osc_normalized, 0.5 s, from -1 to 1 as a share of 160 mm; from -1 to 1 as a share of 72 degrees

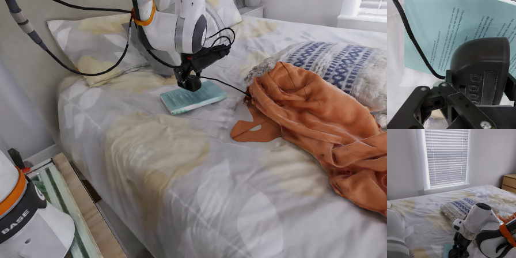R 626 290 87, 15 33 -93, -99 6 -13, 63. Camera 128 -383 489, 46 65 -61, 76 -64 -12

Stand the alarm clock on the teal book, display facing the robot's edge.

[-0.032, -0.009, -0.121, -0.011, -0.017, 0.001, 0.48]
